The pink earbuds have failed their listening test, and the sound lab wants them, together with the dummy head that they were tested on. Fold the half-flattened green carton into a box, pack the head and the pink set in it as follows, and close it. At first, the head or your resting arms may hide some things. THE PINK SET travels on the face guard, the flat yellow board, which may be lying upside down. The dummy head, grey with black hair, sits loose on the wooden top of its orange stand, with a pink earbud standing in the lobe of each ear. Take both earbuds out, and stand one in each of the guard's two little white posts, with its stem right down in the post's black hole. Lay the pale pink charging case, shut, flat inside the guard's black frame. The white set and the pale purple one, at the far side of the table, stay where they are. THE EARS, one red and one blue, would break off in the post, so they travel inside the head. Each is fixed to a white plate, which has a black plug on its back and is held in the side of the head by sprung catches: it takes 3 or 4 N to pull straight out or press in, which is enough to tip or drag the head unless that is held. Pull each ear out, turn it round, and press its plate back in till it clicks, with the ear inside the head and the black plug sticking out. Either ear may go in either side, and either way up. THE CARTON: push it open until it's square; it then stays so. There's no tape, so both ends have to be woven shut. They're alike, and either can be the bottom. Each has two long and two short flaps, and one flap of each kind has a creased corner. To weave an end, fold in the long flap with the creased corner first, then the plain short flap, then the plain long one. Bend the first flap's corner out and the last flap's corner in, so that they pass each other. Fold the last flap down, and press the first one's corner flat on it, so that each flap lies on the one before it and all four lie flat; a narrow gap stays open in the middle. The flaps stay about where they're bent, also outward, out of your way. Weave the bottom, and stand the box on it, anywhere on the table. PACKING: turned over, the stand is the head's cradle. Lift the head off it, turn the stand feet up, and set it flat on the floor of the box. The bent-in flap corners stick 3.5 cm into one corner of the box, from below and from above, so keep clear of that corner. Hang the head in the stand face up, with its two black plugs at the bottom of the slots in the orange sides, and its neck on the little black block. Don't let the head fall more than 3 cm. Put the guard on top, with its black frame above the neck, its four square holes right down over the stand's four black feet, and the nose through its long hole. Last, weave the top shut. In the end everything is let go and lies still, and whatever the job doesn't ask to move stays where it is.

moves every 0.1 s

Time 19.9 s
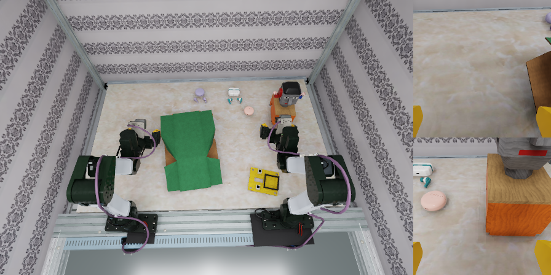C561 R570718387501536593600498500093 L425719383509544590600500490093

R484501485492488495489 L504498498492505497491
R469501471484477490490 L507497496483509494491
R453500456479464487484 L511490496476514489487
R441502448476455486489 L514479498474517485491
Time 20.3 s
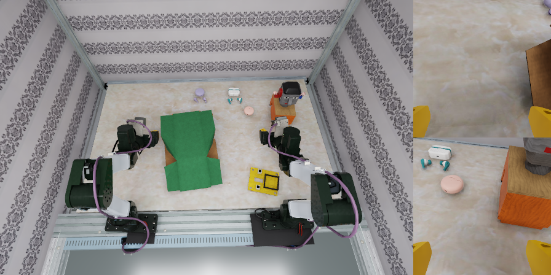C561 R563716379488546588598491518075 L425719384517557580599491485079

R434510443473448487484 L520482491469520478487
R432512438472444489489 L524491482462521473491
R431511432473440493483 L528496476458521465486
R431507428475439497489 L531500472456520459491
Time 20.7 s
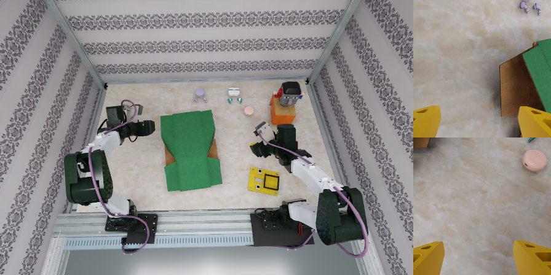C561 R545718363456568559574491566054 L428714387544570556590462477061

R431503426478438503484 L532497469457517453487
R432502425479438508489 L532490470460514449491
R434500424479439513484 L532481473464509446487
R435495424481440518489 L530475477466504444491
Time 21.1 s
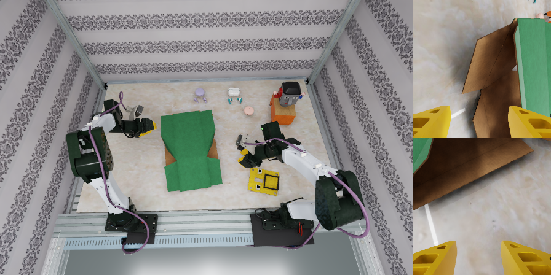C561 R526721343433574509524510596034 L435717382578558525561421492045

R454490445486457516494 L524473482476502457495
R474487464491475513500 L516474488486500471500
R490485480495488509500 L509474493494499483500
R494486488496493507500 L504477497498499489500
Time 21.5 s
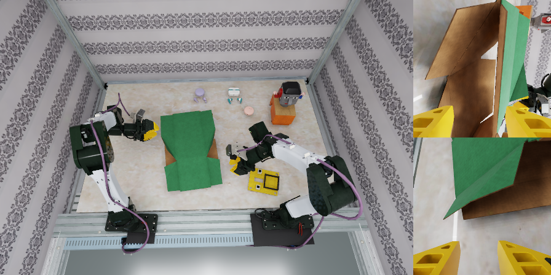C561 R519721334428568486497517598031 L439715379590541517540409505042

R495487491496496506500 L502481499499499491500
R495488493496497505500 L502483499499499493500
R496490494497498504500 L501486500499500494500
R498494495497499503500 L501490499499500496500
